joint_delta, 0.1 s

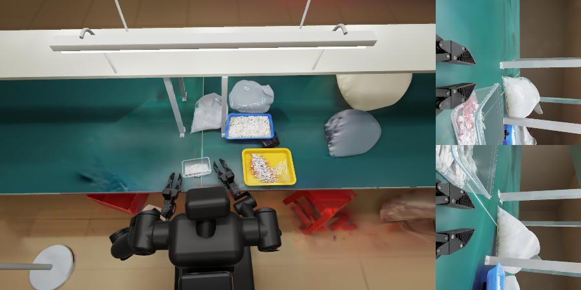R joints -1 -12 28 -70 -10 -23 1, 510 -52 41, 89 44 -10, 44 -90 0, 35. L joints 4 40 -50 -80 30 -39 28, 424 217 35, 98 -16 -11, -16 -99 1, 34. Camera -118 -42 1414, 48 -1 -88, -2 -100 0

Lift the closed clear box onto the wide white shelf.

R474484548521472486470499 L472486503522515513479501
